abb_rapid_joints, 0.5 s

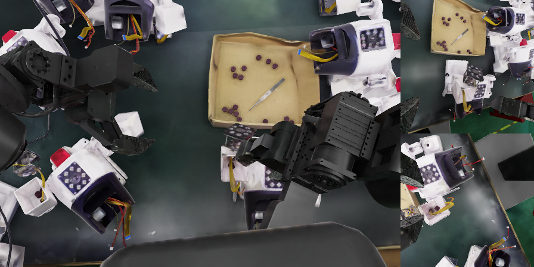R joints -41 -60 68 -152 31 22 87, 215 -91 308, -3 20 -98, 46 87 16, 44. L joints -28 56 -40 -134 15 51 -63, 313 76 300, -9 -61 -78, -100 8 5, 84. Camera 159 13 979, 18 -1 -98, -6 -100 0
T_ROB_R: MoveAbsJ [-41.4,-60.0,67.8,-151.9,30.5,21.5,86.6], vmax, fine, tool0;
T_ROB_R: g_MoveTo 43.9;
T_ROB_L: MoveAbsJ [-27.7,56.1,-40.0,-134.2,15.2,51.2,-62.6], vmax, fine, tool0;
T_ROB_L: g_MoveTo 84.1;

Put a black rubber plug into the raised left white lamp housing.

Stop;
